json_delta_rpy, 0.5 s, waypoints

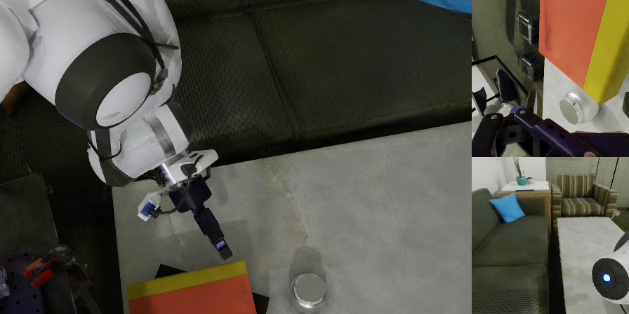R 453 81 141, 20 -80 -57, 6 59 -80, 89. Camera 315 -312 1093, 21 52 -83, 92 -38 0

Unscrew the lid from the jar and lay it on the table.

{"arm": {"position": {"x": 100.3, "y": -76.9, "z": 1.5}, "rotation": {"roll": 42.7, "pitch": 7.9, "yaw": -9.8}}}
